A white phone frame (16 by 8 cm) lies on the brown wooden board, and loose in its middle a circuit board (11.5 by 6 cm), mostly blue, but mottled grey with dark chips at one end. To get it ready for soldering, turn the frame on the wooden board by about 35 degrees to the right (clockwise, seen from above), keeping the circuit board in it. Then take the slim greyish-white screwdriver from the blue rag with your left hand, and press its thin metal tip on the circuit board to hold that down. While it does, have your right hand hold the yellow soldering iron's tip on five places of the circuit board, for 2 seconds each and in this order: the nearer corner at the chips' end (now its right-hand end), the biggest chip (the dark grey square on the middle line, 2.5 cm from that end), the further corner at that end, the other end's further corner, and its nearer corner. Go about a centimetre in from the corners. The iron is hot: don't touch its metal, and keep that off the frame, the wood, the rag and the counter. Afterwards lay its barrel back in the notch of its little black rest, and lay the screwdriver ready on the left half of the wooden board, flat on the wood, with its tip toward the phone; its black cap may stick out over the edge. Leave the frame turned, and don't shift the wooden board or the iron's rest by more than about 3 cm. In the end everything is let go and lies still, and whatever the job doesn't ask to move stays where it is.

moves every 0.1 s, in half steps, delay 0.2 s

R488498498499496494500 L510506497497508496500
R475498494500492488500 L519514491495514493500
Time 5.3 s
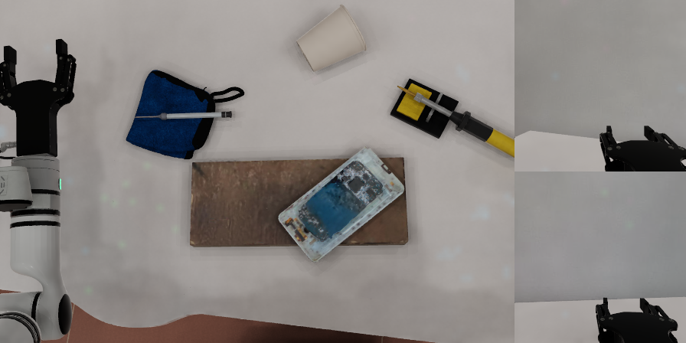C575 R601684329520508598598501480062e571630230 L409672336492495600600498507062e421626234

R445502486496476486460 L535528480488530486460
R424508481494462487460 L554540471481542479460
R422512480483454495460 L574546456468556479460
R424514479474450502470 L598550443458568476470
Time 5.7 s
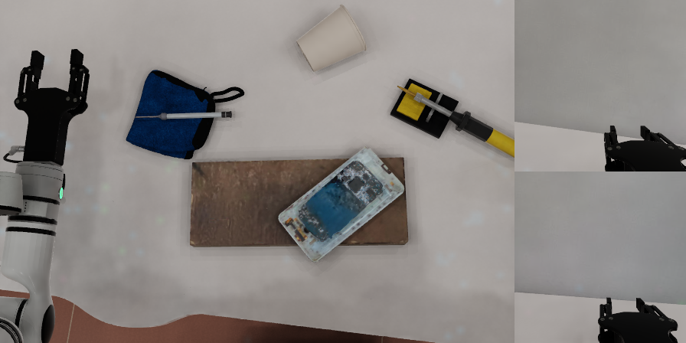C575 R593684327508508599600493493040e570631227 L417676333510501600599488491039e416625233

R425514475468454501482 L606538427459572496482
R433516474462458502500 L626526422466574513500e421424540
R442508477461466498500 L630518409477574534500
R441506475463470494500 L617518407494570552500
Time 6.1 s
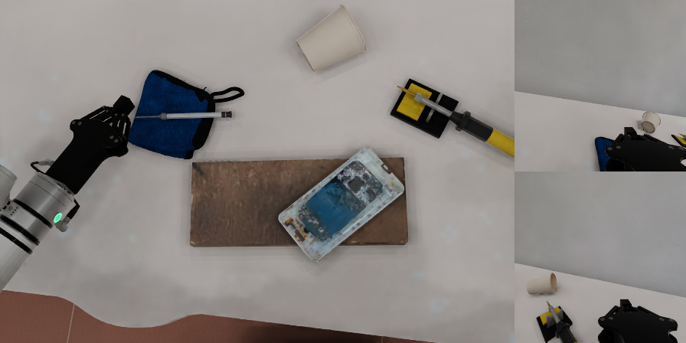C575 R574687323472527592596501529000e571633216 L441686319556525579581468452000e401615237

R437502473465474493500 L609518405498562555500
R437500473462478492500e554476494 L602518410501554559500
R431498472462480490500e554474506 L593512419495538549500
R435496473463482485500 L583508431488524542500e504506499
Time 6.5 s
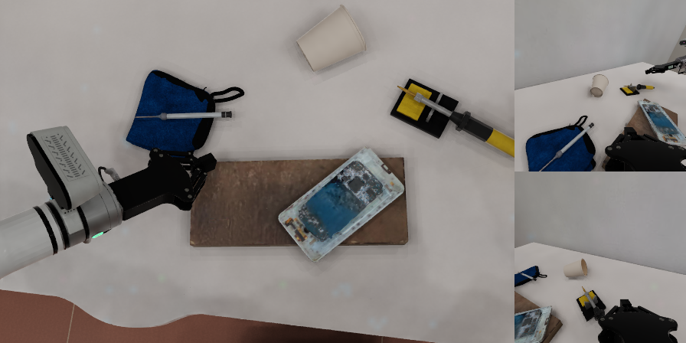C575 R559689318454551573588514546000e578630212 L468690299573553544557489419000e391599246

R425496471465486481500 L572512426481510537500
R414496469466488477500 L571510420479502534500
R410494465470494474500 L566510413479494532500e569576504
R408492467473498472500 L567500421482492529500e595562528
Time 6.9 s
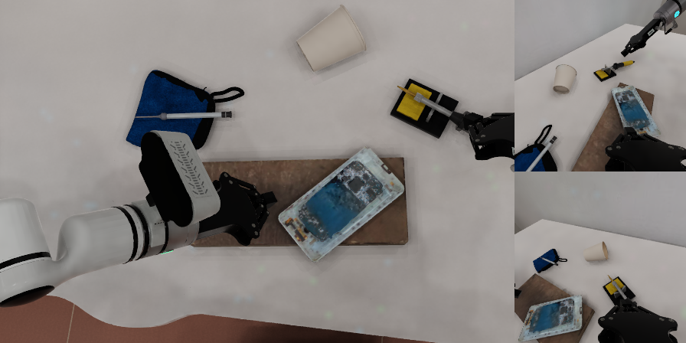C575 R542689311454574549585522547000e584627218 L485691285558576528547497412000e393601246

R412490469480500473500 L560490442491494524500
R421488474486504476500 L555488449495490519500
R442490480493504483500 L539490464498492512500
R457492486496500488500 L533490475501496506500
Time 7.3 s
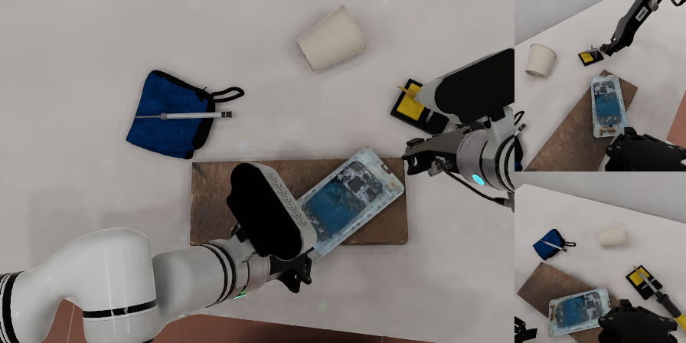C575 R526689303471590533590514541000e577627230 L495692271539589523555498416000e409614248

R483496495499500494500e493494519 L513496490
R492498499e505494509 L507498495
R504500501
hold
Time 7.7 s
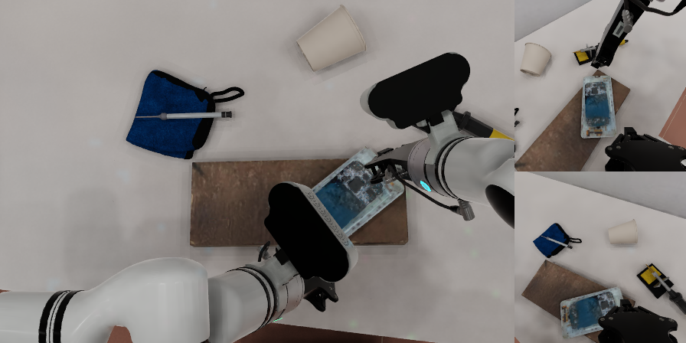C575 R519688300477592531591509540000e571628236 L500691267534591524558500418000e419618249

hold
R493508507 L502508502
R481518511 L507518505
R457538521 L516536512498502500500
R440554529e465490538 L523548517e524500511
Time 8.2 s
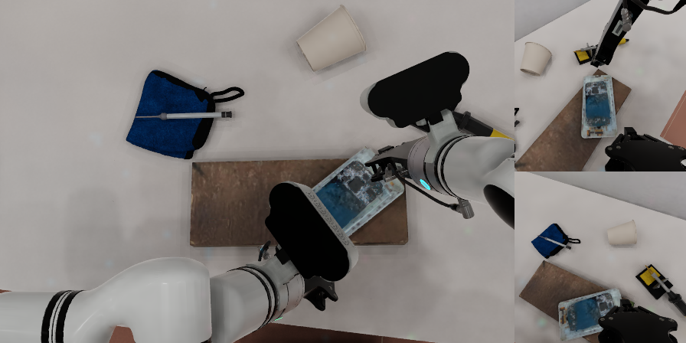C575 R519689301478592531591508540000e571627236 L500691267533591524558500418000e419618249

R443556525e472486539 L520544513
R459548524 L515538508
R477536512 L508528501
R488524502 L504518497
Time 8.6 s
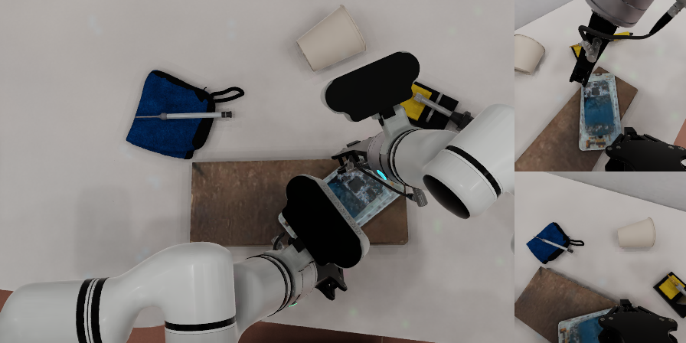C575 R509700307478592531591509540000e565626242 L503701271533592523557500418000e423619250

R501512496498500500500e512488514 L500508500500504500500e500488516
R507506493498502500500e522486515 L494502503500508500500e494480525
R516500500500504498500 L490498512502516500500
R518498497500506498500 L483500509500520500500
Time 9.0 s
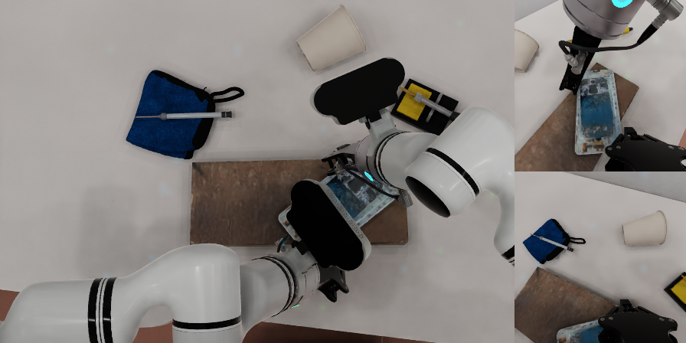C575 R507704306477592531591509539000e564626243 L504704270534592522555499417000e423618251

R519500491500508500500 L479500509500526500500
R521502491500510500500 L477500512500530500500
R529504490500510498500e528494496 L478500515500530500500
R535502491500510498500e534490497 L478498517500530500500
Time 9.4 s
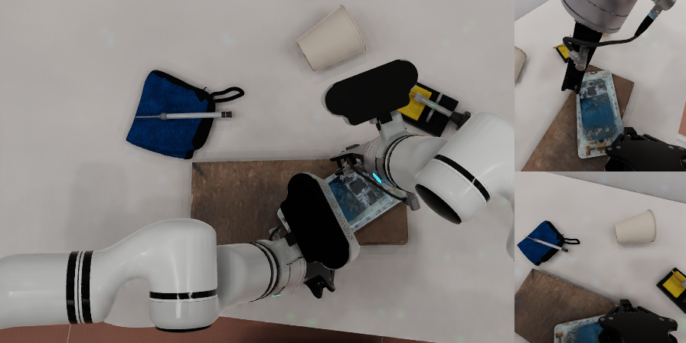C575 R510704306479592532593509535000e567625243 L501704271537591515539499408000e419612256

R542500496500510500500 L478496517500530500500
R540500494500510500500 L481496519502528500500e493468521
R529502490500508498500 L485498519502524500500e496482511
R519502489500508498500 L488498514498520500500
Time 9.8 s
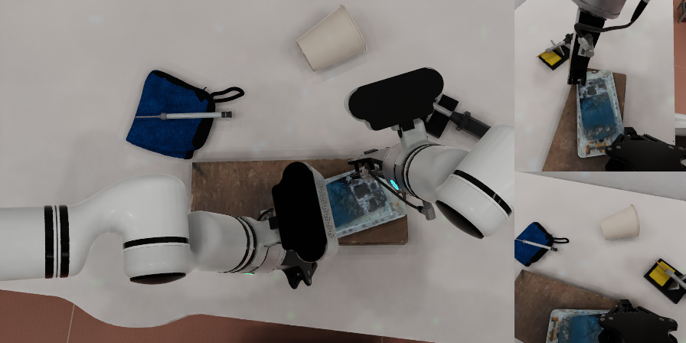C575 R516704304481592533596509528000e572625241 L497704273540592506515500401000e417603263

R510502488 L494498511498514500500
R507502491500504500500 L496498511500508500500e497502496
R503500493e510494502 L499498504e495510493
R501502496e509494507 L497502496
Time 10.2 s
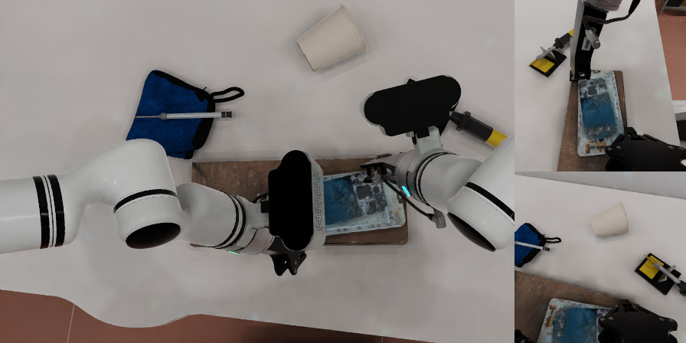C575 R520704303484592534597509523000e574625239 L495704275540592500500500400000e417600265

hold
hold
hold
hold
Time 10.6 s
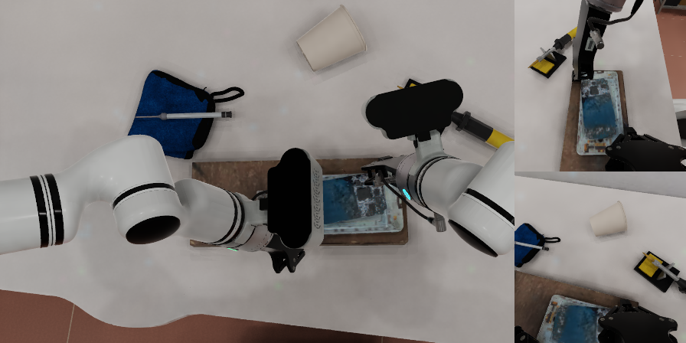C575 R520704302484592535597509522000e575625239 L494704276540592500500500400000e416601264

R500496502 L500486498
R500494502 L499472496
R500486502 L493448507498486498500
R498480502 L486430512496472499500
R499472506500500502537 L470448531493450497520
R501466506500498500537 L460474543490432498520
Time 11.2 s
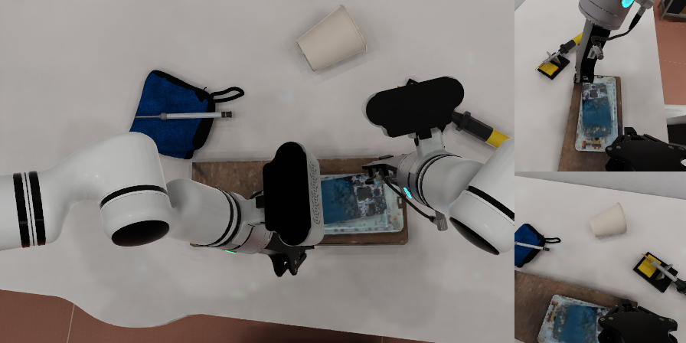C575 R520703302484593534597508522000e575624239 L495698274541591500505497400000e414598265

R509460507504494499528 L453494548488424498515
R513456508506492501509 L461502546489424496500
R534466511510484500500 L460508543487424496500
R550474511514474500500 L464506540485426494500
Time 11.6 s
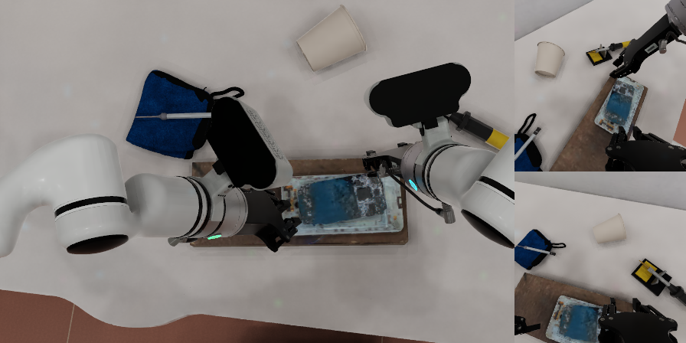C575 R521695303482592535596509525036e579622240 L488690284540590514556488418019e405599260

R564488508518472501500 L466506540485426494500
R566498508518472501500 L464508540487424496500
R569506502516474502500 L466508540487424496500
R568504506518472501500 L468508539485424494500
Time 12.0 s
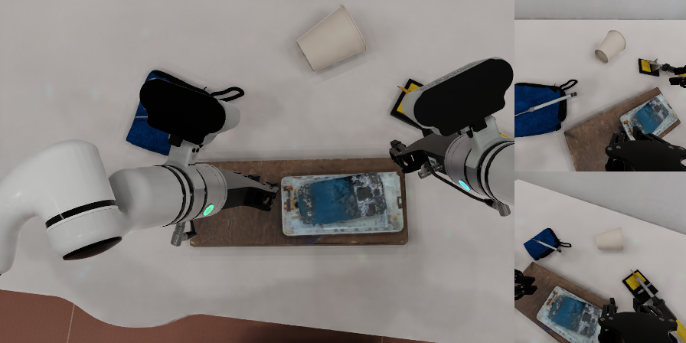C575 R529690306473587542589505546037e590617235 L480691294532591526591478464019e404607253

R572506505518474501500e551458462 L468508539485424494500
R570504508518474501500e542456473 L467506537485424496500e538516508
R567506504514476502500 L471506537485426496500e541510516
R566504508514478502500 L472502545487428494500
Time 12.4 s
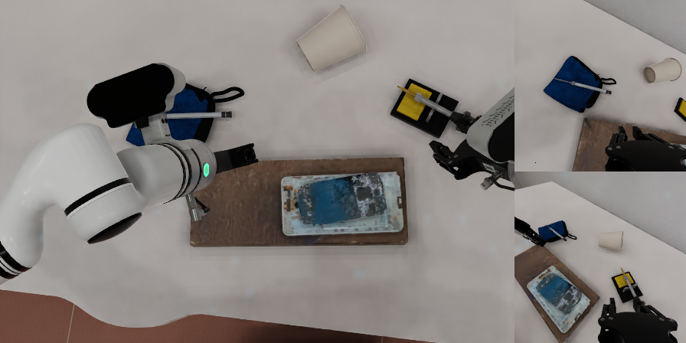C575 R540691307462580546575497566037e602609227 L472692303518593532593473524019e410613250

R560502509515482504500 L472504543487426494500
R549504505511484504500 L472504541485426496500
R534508497505486505500 L473502538485426496500
R526506496505486505500 L476500540487426496500
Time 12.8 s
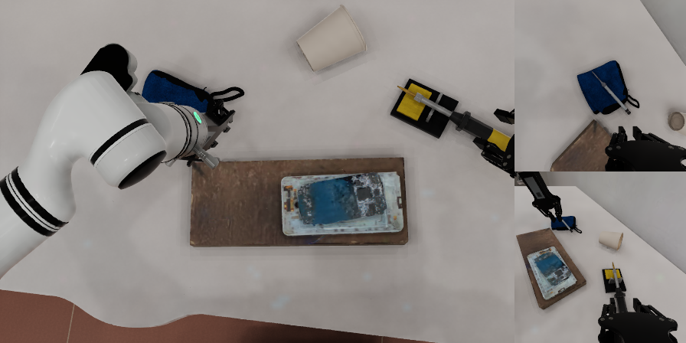C575 R553691309453574548560487579037e605606224 L464693312505596528562475574019e419614254

R518504497505488505500 L481502535489440496500
R512504500505492503500 L484500531491452495500
R506502501504494501500 L491498524493464497500e523468531
R506500501502496502500 L495498519496474499500e518470526
